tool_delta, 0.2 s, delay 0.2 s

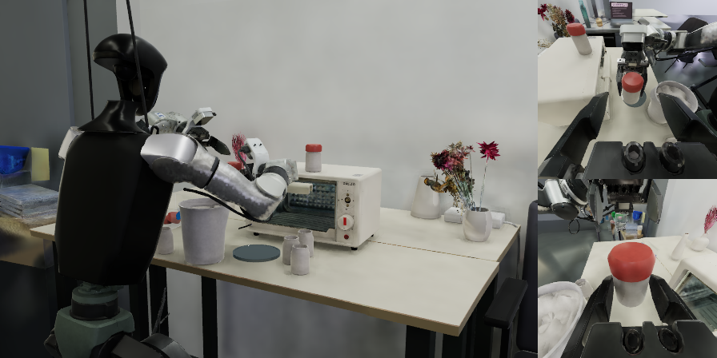R -88 244 1304, -74 22 63, 65 2 76, 41. L -131 181 1336, 72 41 -55, -60 -2 -80, 64. Camera 412, 0 18 98, 100 0 0

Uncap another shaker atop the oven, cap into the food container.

R500500500500500500489 L499500520500500500501
